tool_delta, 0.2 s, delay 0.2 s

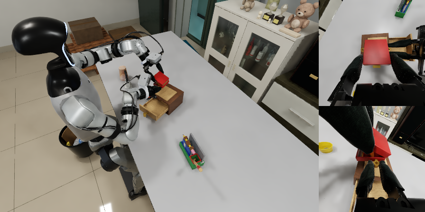R -7 582 645, 69 29 67, 73 -27 -63, 12. L -6 541 689, 57 75 -33, -63 14 -77, 56. Camera 719, 0 74 67, 100 0 0

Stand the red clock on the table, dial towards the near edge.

R499499500501499500488 L516498498500460498459
